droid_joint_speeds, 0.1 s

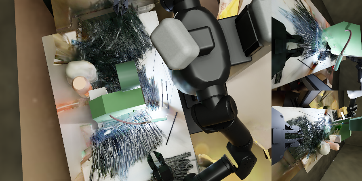R joints 35 -22 -44 -112 0 -4 93, 224 -378 172, 33 66 -67, 92 -39 6, 13. L joints 29 31 27 -93 0 -19 -87, 235 333 92, 17 -76 -62, -98 -20 -3, 17. Camera 306 282 1739, -4 -16 -99, -97 24 0

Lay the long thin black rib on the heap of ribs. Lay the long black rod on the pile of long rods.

[0.14, -0.18, 0.22, 0.26, -0.03, -0.62, 0.08, 0.86, -0.05, 0.14, -0.29, 0.06, -0.11, -0.38, -0.20, 0.83]
